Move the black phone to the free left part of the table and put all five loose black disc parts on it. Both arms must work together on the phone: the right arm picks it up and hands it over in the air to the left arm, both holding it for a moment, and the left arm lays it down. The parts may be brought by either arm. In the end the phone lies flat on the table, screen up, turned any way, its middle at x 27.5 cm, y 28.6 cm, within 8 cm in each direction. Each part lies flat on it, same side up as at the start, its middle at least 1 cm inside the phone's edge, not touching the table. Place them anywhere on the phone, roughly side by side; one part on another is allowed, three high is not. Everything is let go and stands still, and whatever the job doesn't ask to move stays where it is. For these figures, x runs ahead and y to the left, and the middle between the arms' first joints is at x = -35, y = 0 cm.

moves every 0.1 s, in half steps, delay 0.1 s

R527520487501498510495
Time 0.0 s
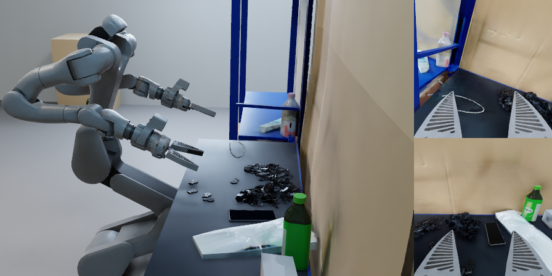C520 R496655629592537488488500401119e339614668 L511653757593535489500468405119e347612762

R552542474502496522495
R583548469503494528487
R603552463501494532490
R616560455501492530487e744644333
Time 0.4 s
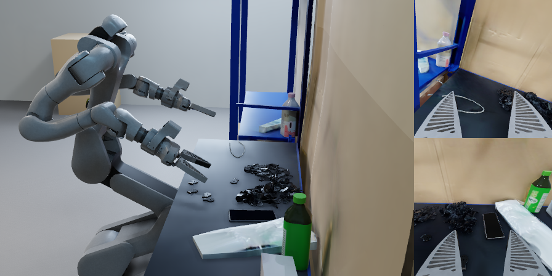C520 R506667624583555492490500400104e360637656 L511653757593535489500468405119e347612762

R587532465501494524491e677572310
R587540448497494532500e682514263
R589560444497492549495e714472248
R597576429497490563495e750430240
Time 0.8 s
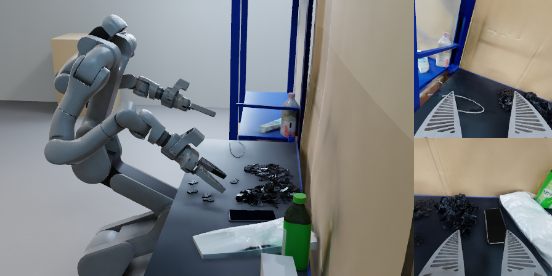C520 R519676624576565497494503400092e387649632 L511653757593535489500468405119e347612762

R584568425495490567500e740392243
R567554408491494569500e723354253
R547526390488502556500e672364305
R528504370486512540500e618386361
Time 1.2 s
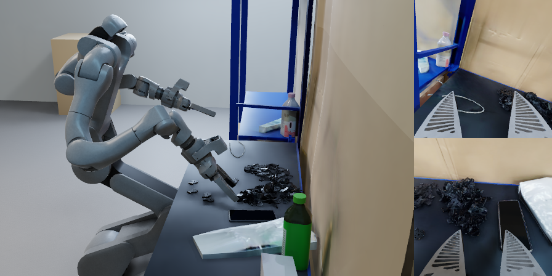C520 R527688629558581508506506400089e408642609 L511653757593535489500468405119e347612762

R520486383486514522500e566422419
R521478435490508501500
R506494495
hold
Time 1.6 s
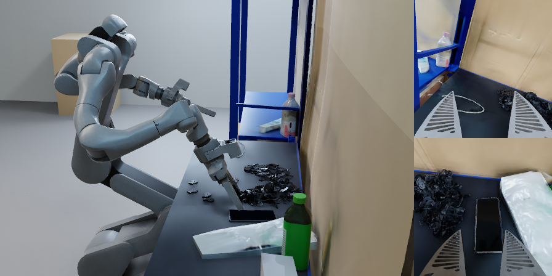C520 R530686614550587499499500400089e419632596 L511653757593535489500468405119e347612762

hold
R502504498
R504508496
R502512496e491478477
R499512494e489468469
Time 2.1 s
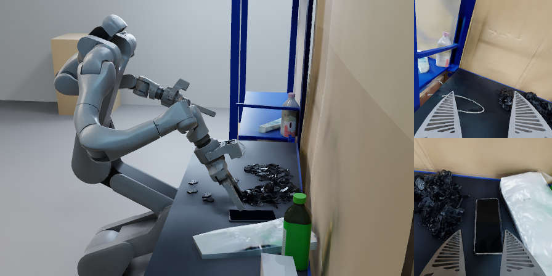C520 R530687614550586500499500400089e419632596 L511653757593535489500468405119e347612762

R501508486
R501510490
R499514494e492474479
R499516494e491464471
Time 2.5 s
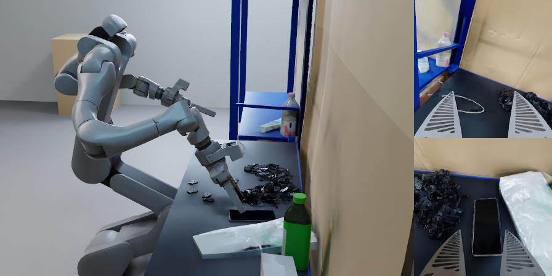C520 R531688613550586500499500400089e417628592 L511653757593535489500468405119e347612762

R502510484
R501508490
R499512492e496478484
R499516494e496476482
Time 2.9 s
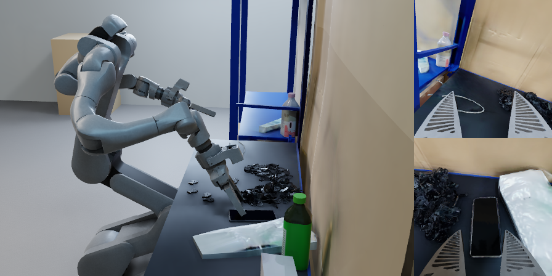C520 R531690612550586500499500400089e416624589 L511653757593535489500468405119e347612762

R504508485
R505506487
R505508491
R502512496
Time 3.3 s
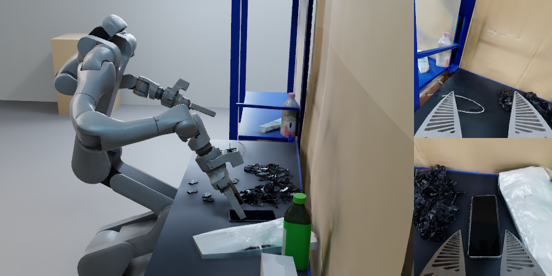C520 R531693611550587499499500400089e415621587 L511653757593535489500468405119e347612762

R500512498
R500512498
R498512498
R498512500
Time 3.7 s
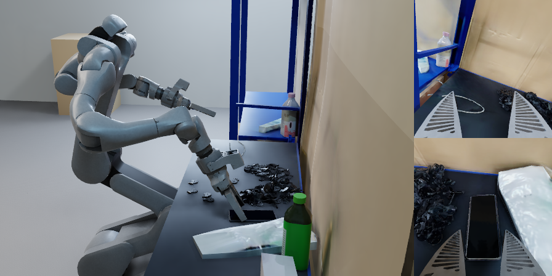C520 R532694610550586499499500400089e415622587 L511653757593535489500468405119e347612762

R498512500
R498510500
R498508498
R498508498
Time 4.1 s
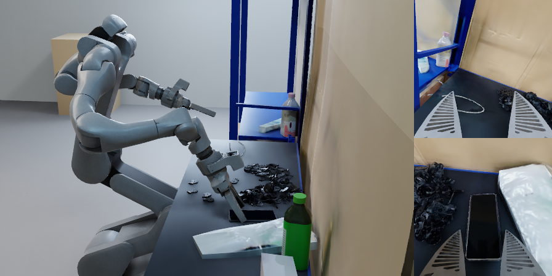C520 R532695610551586499499500400089e415622588 L511653757593535489500468405119e347612762

R498508498
R498508500
R498506500
R498506500
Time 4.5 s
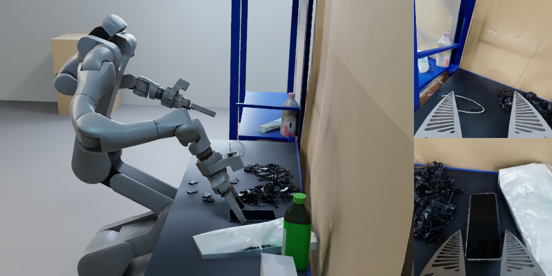C520 R532696610550586499499500400089e415622588 L511653757593535489500468405119e347612762

R498506498
R498508498
R498508498
R498508500
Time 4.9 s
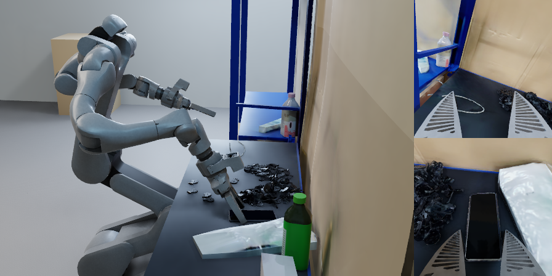C520 R532696610550586499499500400089e415623588 L511653757593535489500468405119e347612762

R498508500
R498506498
R500500500
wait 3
R498502500500500500468
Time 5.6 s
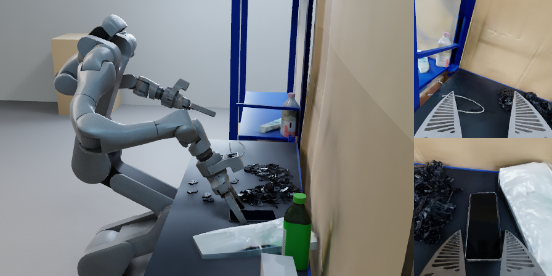C520 R532697610550586499499500400089e415623588 L511653757593535489500468405119e347612762

R498502500500500500467
R500502496500500500482
R500502498500500500482
R498502498500500500482
R500470496 L511502475512518501500
R500438498 L521506452522538502500
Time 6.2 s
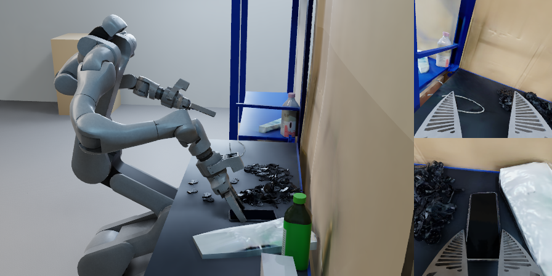C520 R532696611550587500499500400076e415622588 L511653757593536487498470405119e348614764

R504402520496486498490 L531504430530552503494e578580632
R506382542496474496490 L536500420532558503494e617586652
R512404573493454493490 L539498413534562502493
R514436595491436489490e537470490 L539498415534560500500
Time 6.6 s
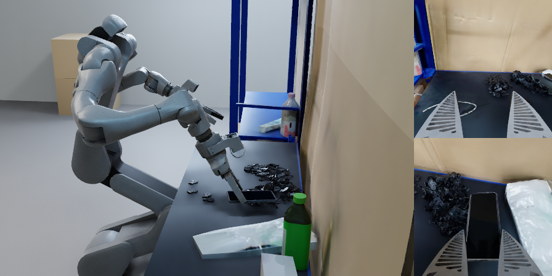C520 R532677619551586507517498401075e421615584 L517656742580545461460492409111e370627791

R508468614491430491490e534476494 L540500421536560500494
R508476610491430491490 L539502428538560502500
R510476612493430491490 L539502429538558502494
R512478613493428489490 L543502435538558500495e719404589
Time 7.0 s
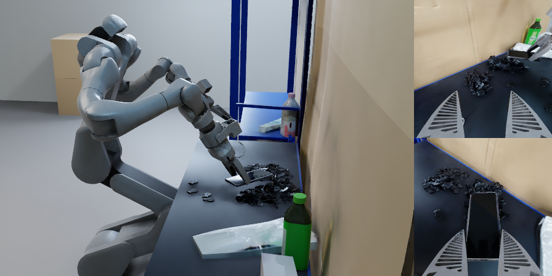C520 R532675639546585525557493418076e427612584 L522658726560557445429507430104e404630812

R517472621493424487490 L546500441538558498494e712370566
R521464620493424487490 L555494450538556496500
R525460618495428487490 L559490449536554496495
R528464614497430486490 L565488447536554494500e685374462
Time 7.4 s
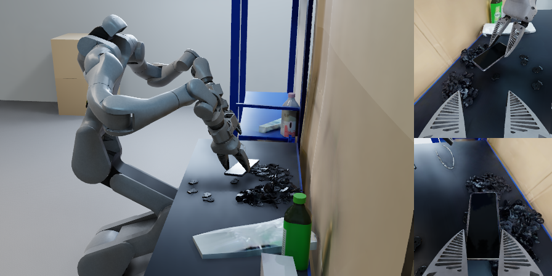C520 R531675665530585543592486464075e438609586 L524664709529575440405515473095e448608821

R523470600497440488490 L568494457531548491500e654404449
R519474586497448488490 L562502463529544491500e629428442
R513482551499472492490 L552488478517526492500e574456460
R510486519500492496490 L539464486501506492500
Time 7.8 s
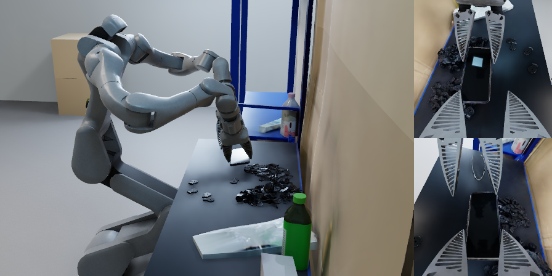C520 R533672681519585549598480496076e449609591 L530669703515584448402518501093e470596815

R506494499 L512486495
R504498498 L502496498
hold
hold
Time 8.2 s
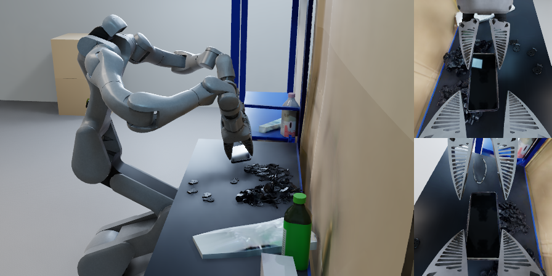C520 R534671682519585550598479498076e451609592 L533666703516584448402520502093e473594813

hold
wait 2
L503510492500502498495
L507522487500502498495
L509530487500500500494
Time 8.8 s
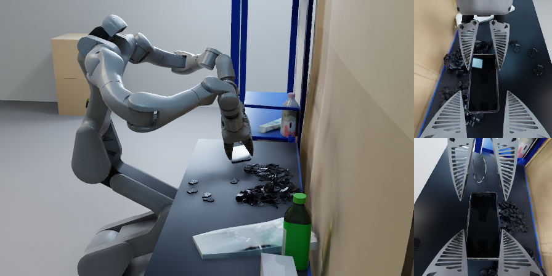C520 R534671682519585549598479498076e451609592 L534666701517584448402521503089e473594813

L509530487
L505520491502500500470
L502508498502500500472
L502502502500500500485
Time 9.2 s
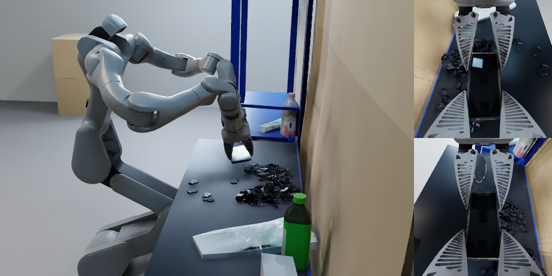C520 R534671682519585549598479498076e451609592 L535671699517584448402521503072e474597811

L500502504500500500485
L500502502500500500485
L500502502
hold
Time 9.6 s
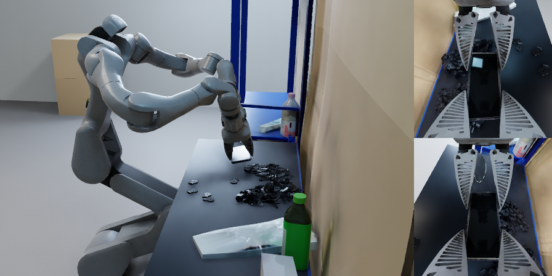C520 R534671682519585549598479498075e451609592 L535671699517584448402521503072e474597811

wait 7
R498500500502500500520
R498500500502500500520
R498500500500500500516
R496502502
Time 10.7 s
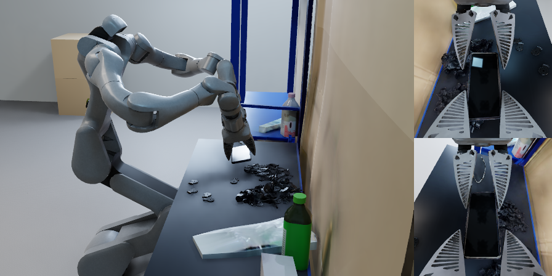C520 R535671682520585549598479498092e450608592 L535671699517584448402522503072e474597811

hold
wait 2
R490472479
R484442460
R475434418506514497500 L515506529498482504490
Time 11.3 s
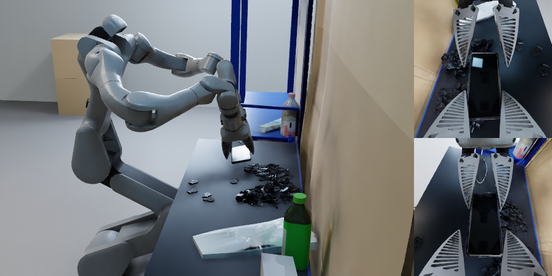C520 R532666678519585550598480498092e445605588 L535671699517584448402522503072e473598811

R462442389512528497500 L530510555497462506490
R447482365512538499500 L537522581495444511490
R443502359514540499500 L536530593493438513490
R440510354514542501500 L532538597496434515490
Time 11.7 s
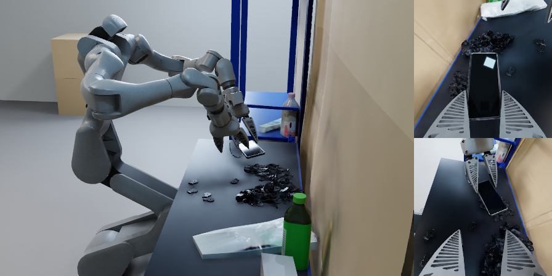C520 R527655660532579552595477478092e428597578 L545671712530582452406518472072e468601814

R413522344523550504500e304644545 L528540594494434517490
R390526299529564505500e266664567 L541532600493434513490
R377528236535582508500e227656581 L561522618495424511490
R363532173537598510500e200628590 L567530636495416513490
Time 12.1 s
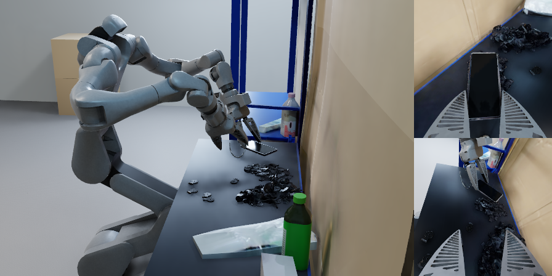C520 R525650658539572558592474470092e413608581 L552676728542583463425508434072e463606815

R348540128537610512500e191598599 L568536646494408515490
R335546105536614514500e203568604 L554564633494418515490
R330550110534612516500e236540605 L539592619492430515490
R333550146532602515500e287518597 L516598571493458511490e489492511
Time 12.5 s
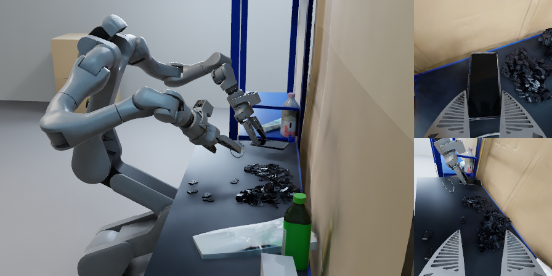C520 R513648619562561549571483432092e387621591 L564685751550585482463502407072e461609815

R356544226529582511500e358506580 L498580522497486506490e498468518
R407528349525550505500 L510528517
R449506399518534500500 L513508513
R472502443510520499500 L504504500
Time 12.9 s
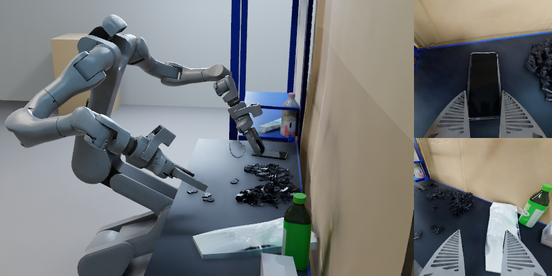C520 R494652579576558529538497407092e365623602 L564695754548586484469500405072e460609816

R490502483504506500500e490494503 Le502490504
Re494492497 Le502490504
R499500494
R499500494 L496504498
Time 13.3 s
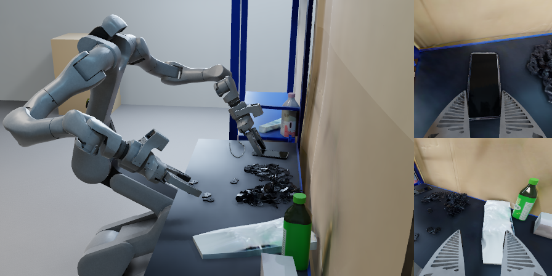C520 R491653575577557527533501406092e363623603 L565696754549586484469500405072e460608816

R499498494 L496504496
R500498496 L496502496
L496502496
L496504496
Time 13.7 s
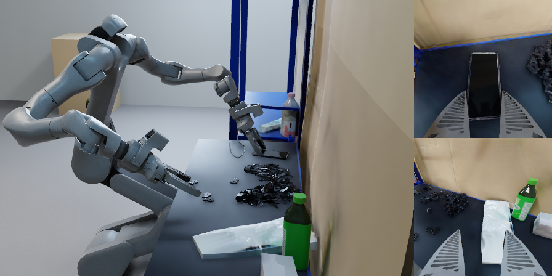C520 R491653575577557527533500406092e363623603 L565696754549586484469501405072e460608816

L496502496
L496502496500502500514
L496502496500502500514
L498502498500500500511
hold
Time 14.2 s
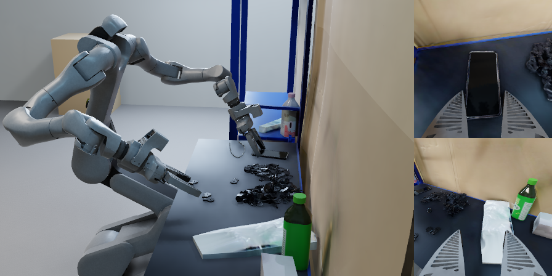C520 R491653575577557527533500405092e363623603 L564696754549586484469500405083e460607817

hold
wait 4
L499464494
L497430488500502500500
L476430448507526505494
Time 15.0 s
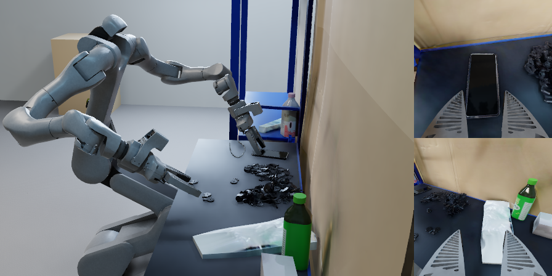C520 R491653575578557527533500405093e363623603 L563690752549586484469499405083e463605816

L459446414515546508494e564450477
L452464386517558510489e582452457
L462466387517560508493
L459478382519562510489
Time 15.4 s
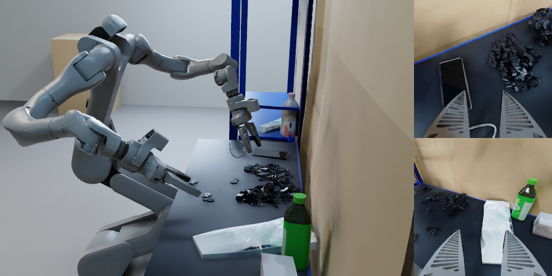C520 R491653575578557527533500405093e363623603 L552686734534591478440504420071e473598810

L472468386519560506492
L482456385516558502489
L473462380517560504493
L471472376517560506489
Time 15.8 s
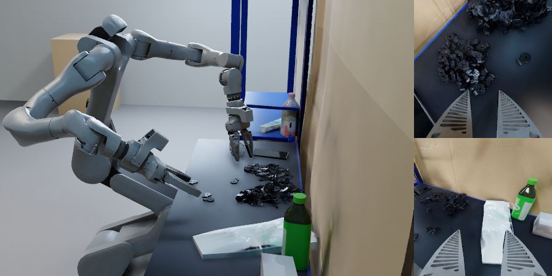C520 R491653575578557527533500405093e363623603 L539686708514597480409505460054e492578788

L460482373517560508493
L459504380513550507494e523428343
L466522389511540505500e506452351
L483532415506528501500
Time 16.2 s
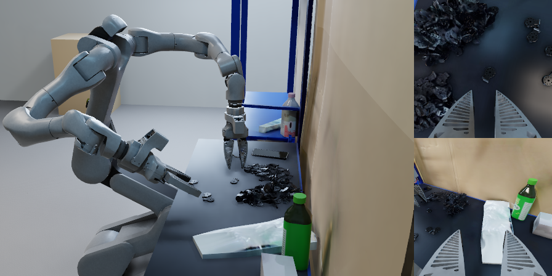C520 R491653575578557527533500405093e363623603 L530688688501599487400500491044e500566764

L485538437504518500500
L493526471502508500500
L495510492
L504502504
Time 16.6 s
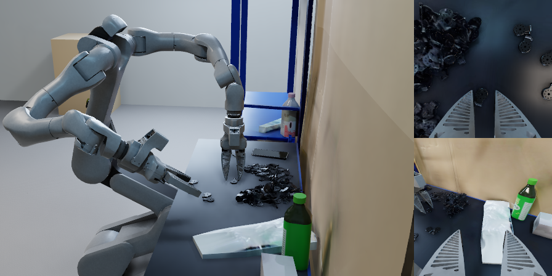C520 R491653575578557527533500405093e363623603 L527694677499599489400500503044e499566749

L505502506
L505502506
L505502506
L502502504
L502502502
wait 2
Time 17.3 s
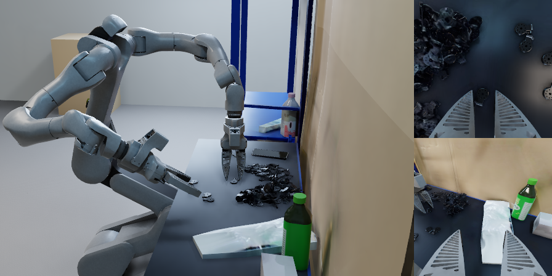C520 R491653575578557527533500405093e363623603 L527694678500599489400500503044e499566749

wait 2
L502504500
L502508498
L502512496
L502510496
